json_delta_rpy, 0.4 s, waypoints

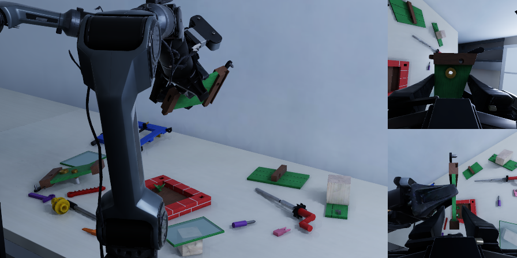R 335 -119 284, 66 33 -68, -11 -84 -52, 39. L 376 -106 267, 24 -83 -50, -3 -52 85, 77. Camera -577 -894 577, 73 61 -31, 64 -77 0

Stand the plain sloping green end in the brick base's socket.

{"right": {"position": {"x": -0.2, "y": -0.6, "z": -0.1}, "rotation": {"roll": 0.0, "pitch": -0.6, "yaw": -0.4}, "grip": 0.00}, "left": {"position": {"x": -0.2, "y": 0.0, "z": -0.6}, "rotation": {"roll": 0.2, "pitch": 0.0, "yaw": -0.1}, "grip": 0.36}}
